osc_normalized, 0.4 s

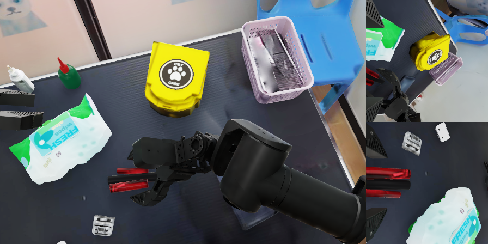R 339 77 25, 4 66 -75, 100 -6 0, 85. L 472 214 173, 0 -87 -50, -70 -35 62, 108. Camera 142 -1 827, 36 -7 -93, -19 -98 0

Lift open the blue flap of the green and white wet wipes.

[0.011, -0.090, 0.148, 0.000, 0.000, 0.000, -0.57, -0.006, 0.004, -0.068, 0.000, 0.000, 0.000, -1.00]
